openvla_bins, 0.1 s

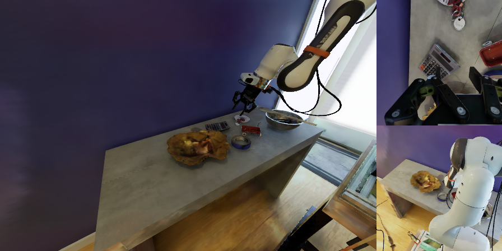R 287 -83 716, -28 69 67, 58 68 -45, 55. Camera 445, -3 -85 -53

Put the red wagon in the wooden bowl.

132 131 123 120 153 137 183
